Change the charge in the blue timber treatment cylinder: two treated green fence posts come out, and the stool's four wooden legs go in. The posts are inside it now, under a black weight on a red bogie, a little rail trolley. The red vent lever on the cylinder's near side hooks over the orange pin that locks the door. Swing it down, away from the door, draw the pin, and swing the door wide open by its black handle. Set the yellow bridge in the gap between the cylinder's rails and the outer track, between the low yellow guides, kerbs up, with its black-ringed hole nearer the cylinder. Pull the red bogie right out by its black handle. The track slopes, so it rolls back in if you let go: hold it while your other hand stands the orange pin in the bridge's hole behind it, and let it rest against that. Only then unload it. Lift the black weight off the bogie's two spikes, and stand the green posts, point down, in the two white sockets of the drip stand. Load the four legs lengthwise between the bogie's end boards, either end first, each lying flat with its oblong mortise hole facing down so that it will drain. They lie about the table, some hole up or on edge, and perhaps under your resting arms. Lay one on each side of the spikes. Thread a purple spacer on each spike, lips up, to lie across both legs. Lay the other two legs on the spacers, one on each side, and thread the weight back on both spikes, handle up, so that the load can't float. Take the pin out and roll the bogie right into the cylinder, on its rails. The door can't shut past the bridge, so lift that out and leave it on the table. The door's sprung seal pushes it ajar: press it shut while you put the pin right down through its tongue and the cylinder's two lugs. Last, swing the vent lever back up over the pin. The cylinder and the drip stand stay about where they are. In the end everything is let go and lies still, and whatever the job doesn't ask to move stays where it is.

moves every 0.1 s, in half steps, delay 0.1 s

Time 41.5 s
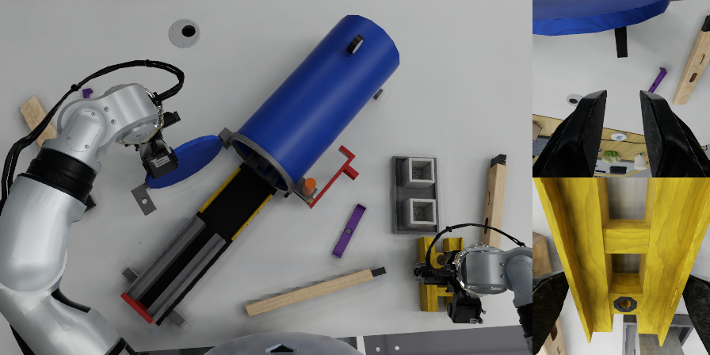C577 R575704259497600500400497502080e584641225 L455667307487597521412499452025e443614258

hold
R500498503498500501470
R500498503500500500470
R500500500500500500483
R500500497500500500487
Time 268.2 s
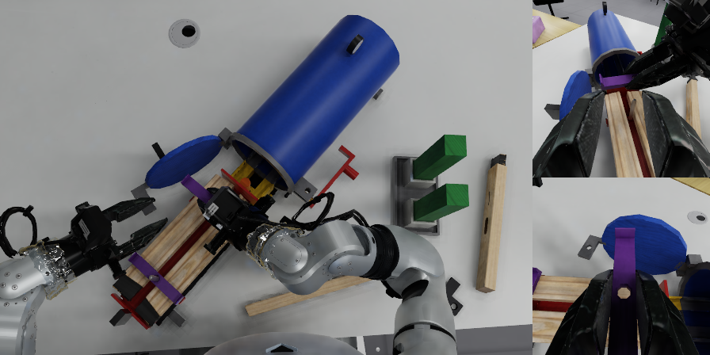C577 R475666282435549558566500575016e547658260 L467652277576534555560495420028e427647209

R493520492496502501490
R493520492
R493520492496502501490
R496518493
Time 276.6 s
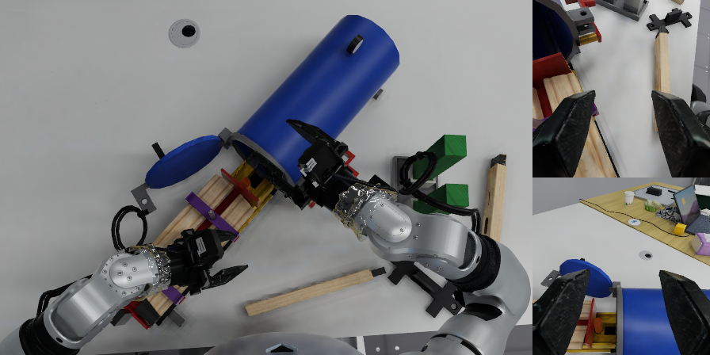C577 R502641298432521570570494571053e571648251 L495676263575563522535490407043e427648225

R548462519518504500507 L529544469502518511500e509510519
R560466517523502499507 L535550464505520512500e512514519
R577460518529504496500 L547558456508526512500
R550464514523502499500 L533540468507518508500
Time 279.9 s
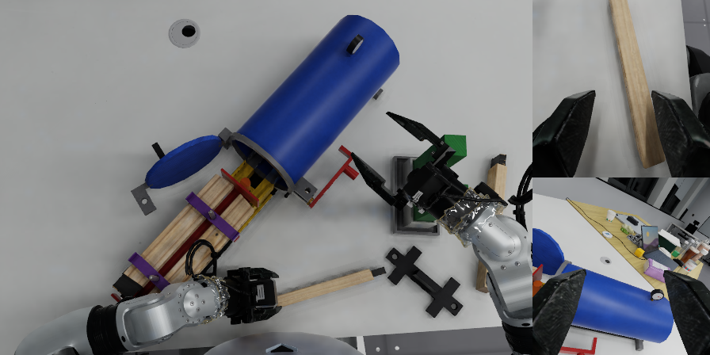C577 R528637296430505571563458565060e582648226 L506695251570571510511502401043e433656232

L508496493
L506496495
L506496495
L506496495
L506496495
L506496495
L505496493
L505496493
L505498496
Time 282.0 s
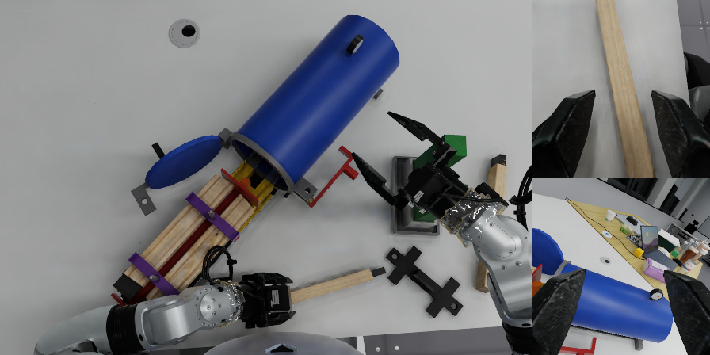C577 R528637296430505571563458565060e582648226 L512700249571570508510501400043e437661233

L511518504
L510516502
L508514503
L511514504
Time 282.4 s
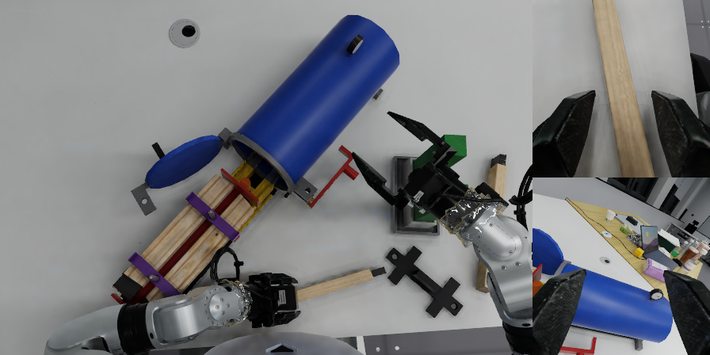C577 R528637296430505571563458565060e582648226 L515703249571570508510501400043e440663233

L508512503
L504508502
L500504503
hold
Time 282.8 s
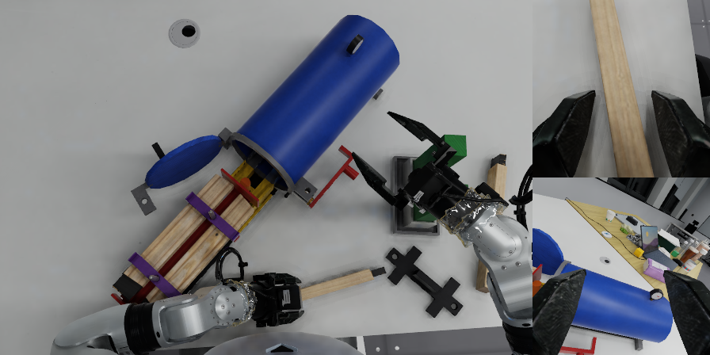C577 R528637296430505571563458565060e582648226 L516704249570571508510501401043e441664234

hold
L501502504
L501502507
L500502506502500499464
L500500503502500499464
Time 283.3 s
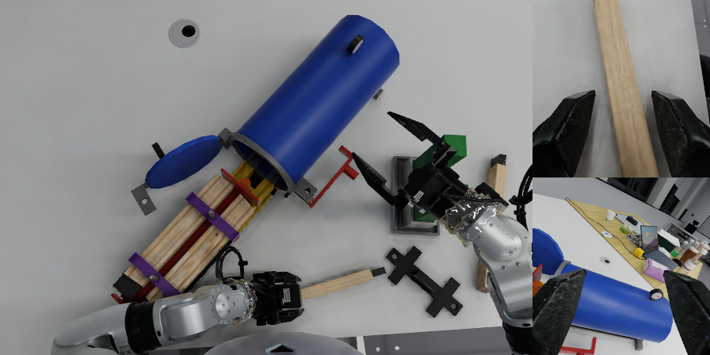C577 R528637296430505571563458565060e582648226 L516704250570570509510502401029e441664234

L498500501500500500478
L497502500498500501489
L497502500500500500489
L500500500500500500489
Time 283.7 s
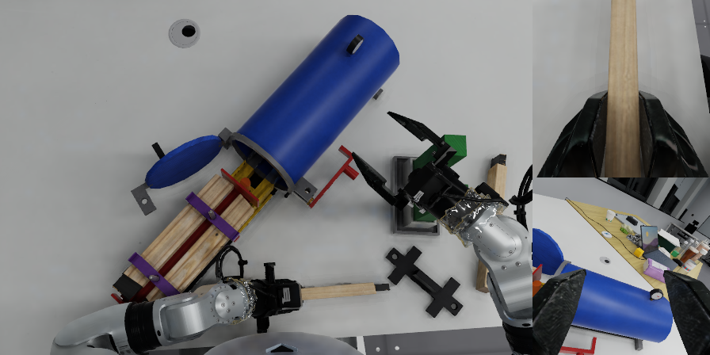C577 R528637296430505571563458565060e582648226 L516704250571570509510502401019e441664234

hold
hold
hold
hold
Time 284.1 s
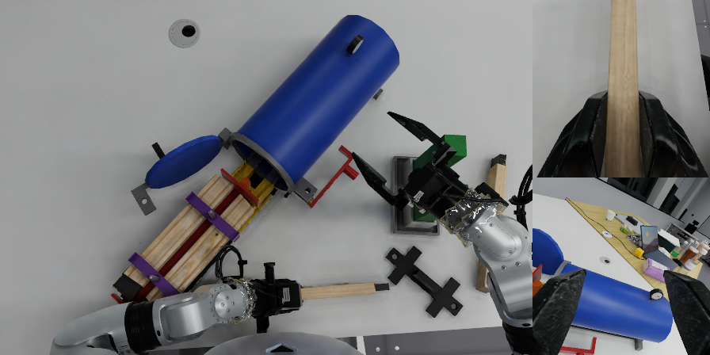C577 R528637296430505571563457565060e582648226 L516704250571570509510502401019e441664235

L500464500
L501428502
L505410514510506499490
L502418530521510503490
L500426545529514506490
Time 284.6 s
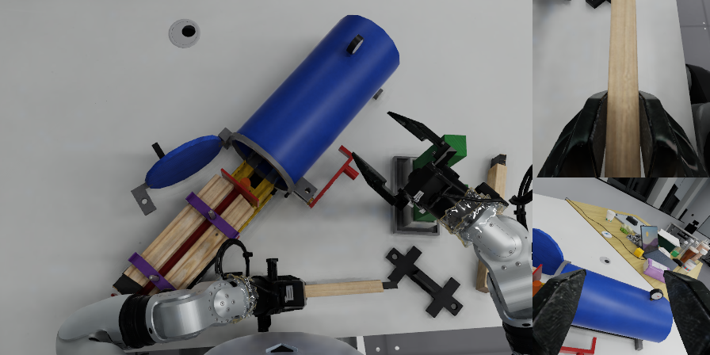C577 R528637296430505571563457565060e582648226 L516691253570570511507509401019e443662240

L502424551532518506490
L502424554535518506490
L504424555535518506490e503426567
L504430555537518505490e494416556
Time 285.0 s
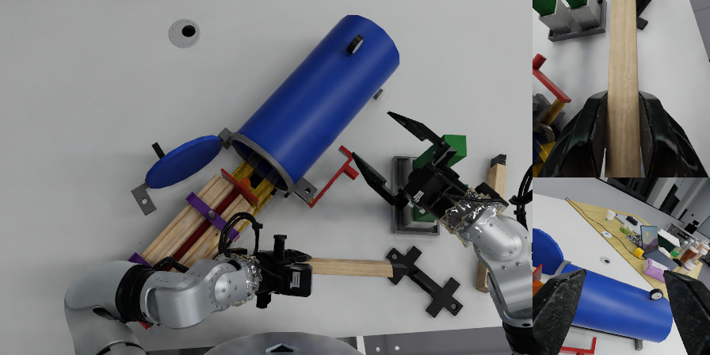C577 R528637296430505571563457565060e582648226 L517677263569570519493533406019e445653252

L506438556534518505490
L508444554534518502490
L506442558537516502490
L503446561540516502490
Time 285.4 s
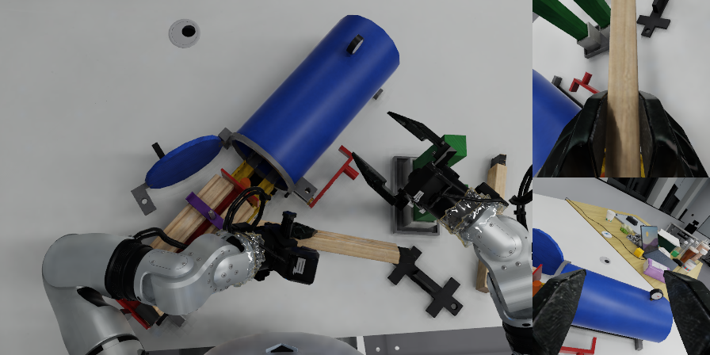C577 R528637296430505571563457565060e582648226 L517667271569568525480551416019e444640258

L505450560540518502490
L503452561542518503490
L505452560542518503490
L503452558545518503490
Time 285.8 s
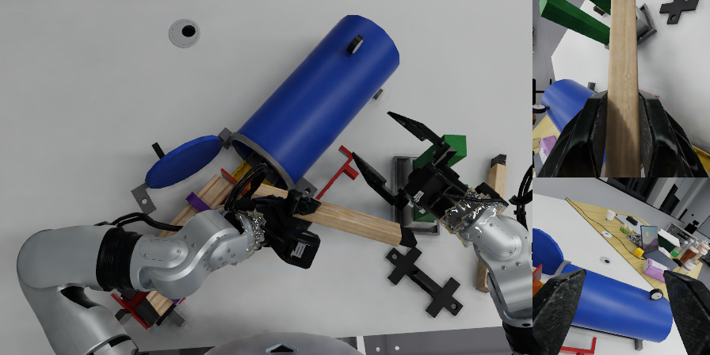C577 R528637296430505571563457565060e582648226 L518660280571563531469568433019e441632259

L502452557545518503490
L499454554545518503490
L498454552545518503490
L497456551546518504490
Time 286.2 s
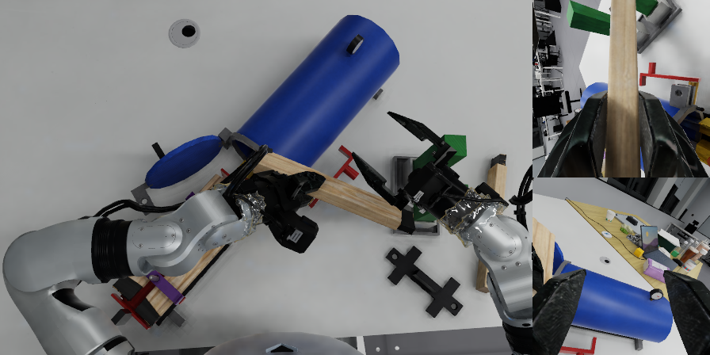C577 R528637296430505571563457565060e582648226 L518655287574557536460580455019e440629258

L498456549546518504490
L498458547545518506490
L497458545545518503490
L497458542545518503490
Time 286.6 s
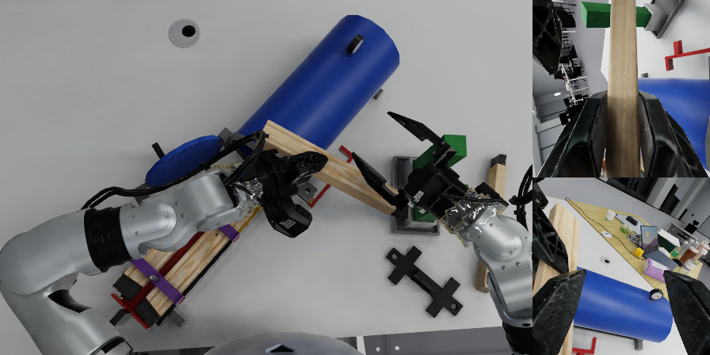C577 R528637296430505571563457565060e582648226 L519650294577551539453586481019e440627258

L496460541545518503490
L498460537548518503490
L496460535548518503490
L498458534547518502490
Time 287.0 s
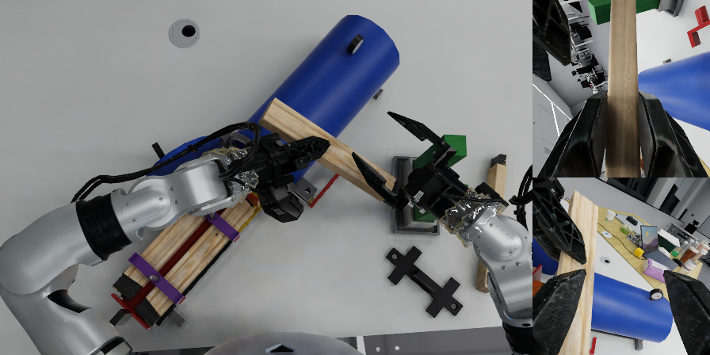C577 R528637296430505571563457565060e582648226 L519647298581543540450586510019e440626258

L498458534545518503490
L500458530545518503490
L503458527545518503490
L501458526545516503490
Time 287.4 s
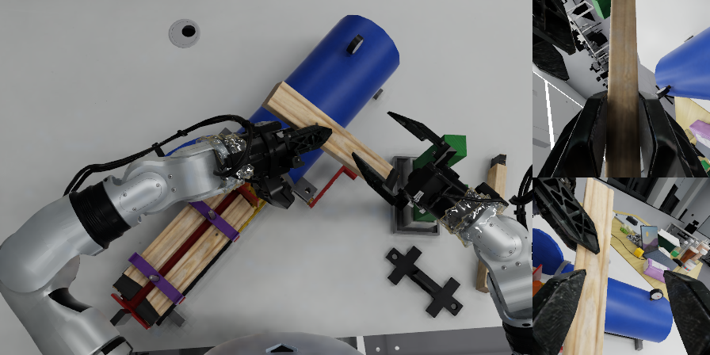C577 R528637296430505571563457565060e582648226 L519643302585536539450579536019e441625259

L501458526545516503490
L500460524545518503490
L501460523545518503490
L500460524545516503490
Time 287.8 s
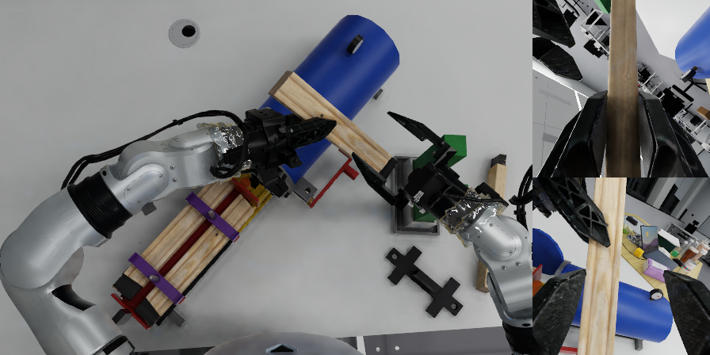C577 R528637296430505571563457565060e582648226 L520640304589530535454565560019e442624260

L499458523547516502490
L497464518531510499490
L496472514517502498490
L498474513507498496490
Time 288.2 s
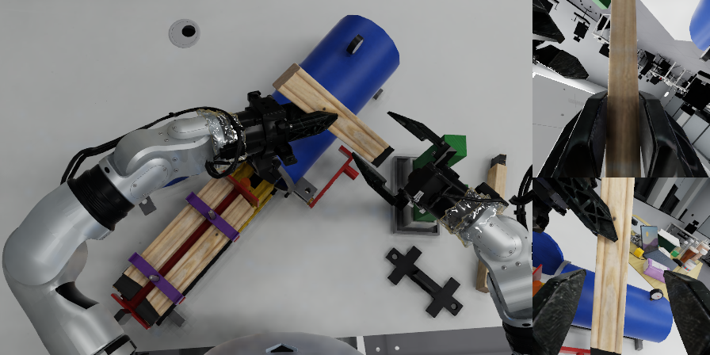C577 R528637296430505571563457565060e582648226 L520638306591526532459553574019e443623260

L498474510507498496490
L498472510506498495490
L496472511506498495490
L496472511506498495490
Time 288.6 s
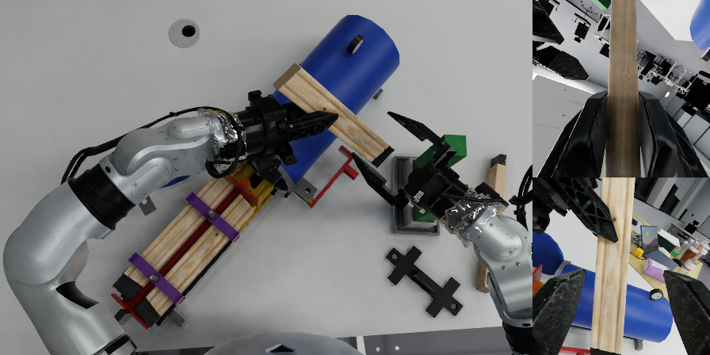C577 R528637296430505571563457565060e582648226 L521638306591526532459553574019e443623260

L496472511506496495490
L498472510506498495490
L498472510506498495490
L498474510507496496490
L498474510507496496490
L496474511507496496490
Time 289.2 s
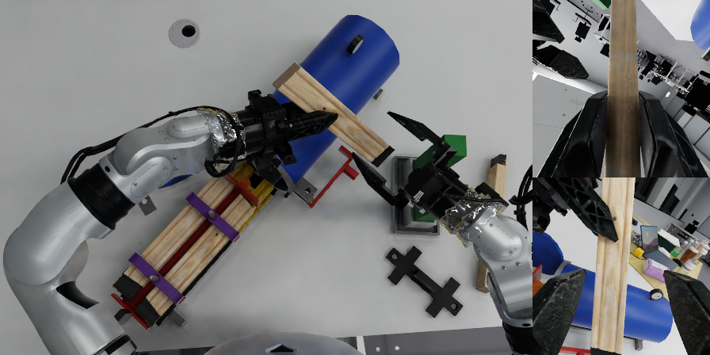C577 R528637296430505571563457565060e582648226 L521638306591526532459553574019e443623260

L496472511506496495490
L496472511506496495490
L496472511506496495490
L496472511506496495490
L495472512506496495490
L495472512506496495490
L495472512506496495490
L496472511506496495490
L496472511506496495490
L498476510506498495490
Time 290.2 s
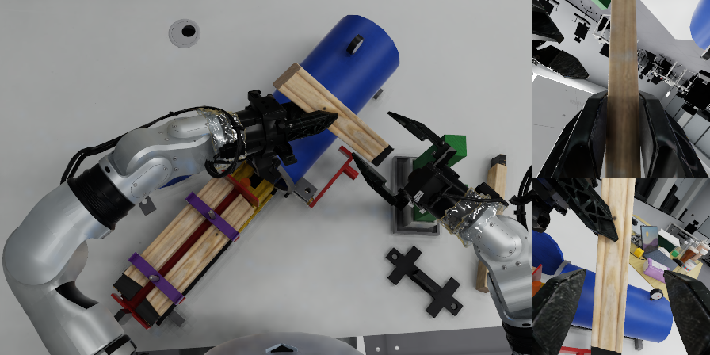C577 R528637296430505571563457565060e582648226 L520638306591526532459552574019e443623260

L498476510505498496490
L498476510505498496490
L498478507505498496490
L500482506
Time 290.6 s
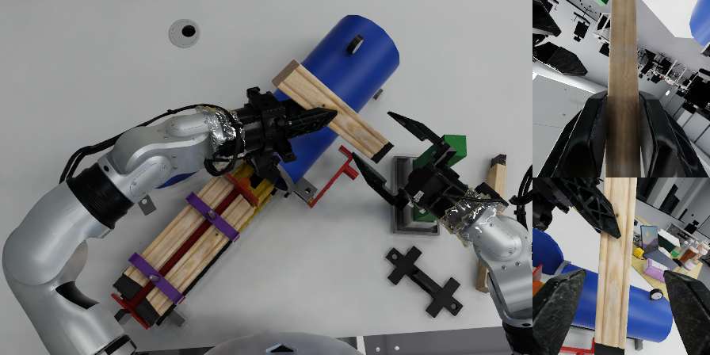C577 R528637296430505571563457565060e582648226 L520637306591526533458552574019e443622260

L500482506505498496490
L500480506505498496490
L500480506505498496490
L500480506
L500480506
L500482506
L500480506
L498480507505498496490
L498480507
L500482506
L500482506
L500480506
L498480507
L498482507
L498482507
L500482506
L500480506
L500482506
L500482506
L500482506
L500482506
L500480506
L498482504
L498488504
L498492504
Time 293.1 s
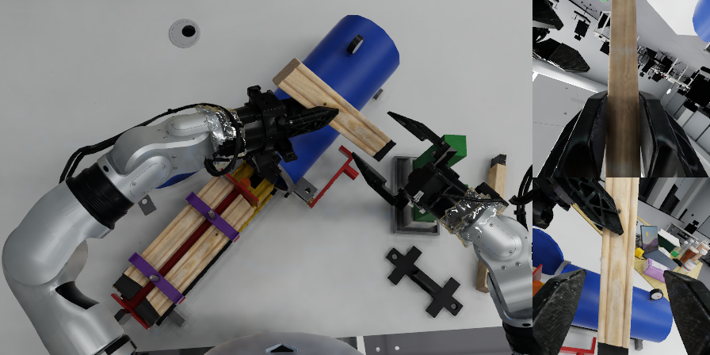C577 R528637296430505571563457565060e582648227 L520636307591524533459551575019e443622260

L498492504
L498492504
L498492504
R485506510498502501500 L498492504
R473510518497504503500 L498492504
R468516521495502504500 L500492503
R474520515494502502500 L500492503
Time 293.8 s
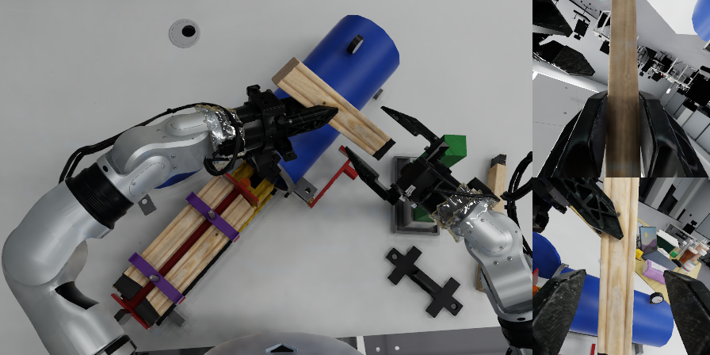C577 R525638299431504572565459564060e581648229 L520636307591524534458551575019e443622260

R479514516 L498494501
R485510516 L498494501
R486506515 L498494501
R489506515 L501494502
